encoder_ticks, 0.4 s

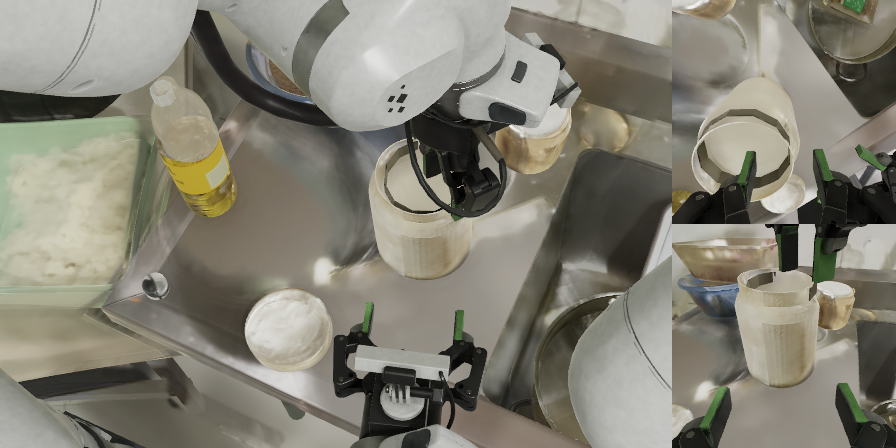R joints 25 52 53 -132 -134 80 148, 308 141 95, 94 27 -21, 27 -96 1, 91. L joints -13 -2 -17 -139 -1 137 14, 417 144 174, -1 0 -100, -66 -75 1, 55. Camera -13 -6 891, 42 29 -86, 41 -91 -11
2333,2637,2656,544,519,2957,3731,91,1904,2026,1852,469,2035,3605,2209,55

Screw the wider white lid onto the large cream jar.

2333,2637,2656,544,519,2957,3731,91,1963,1832,1869,306,1973,3578,1913,91
